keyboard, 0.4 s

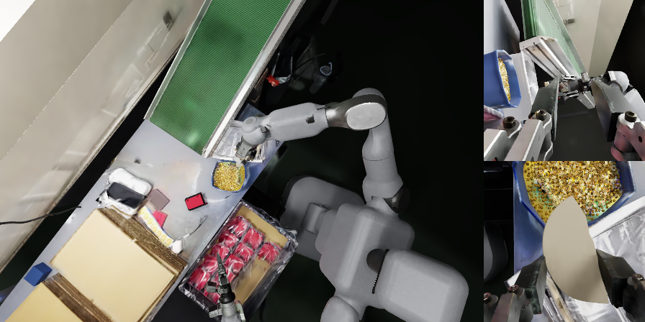R 1 1131 88, -14 96 -25, -86 1 51, 47. L -106 1062 -348, -21 -7 98, 18 -98 -3, 30. Camera 1322, 0 100 6, 100 0 0

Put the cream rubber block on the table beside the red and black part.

R> a19 f3 s43 e4 j1 x44
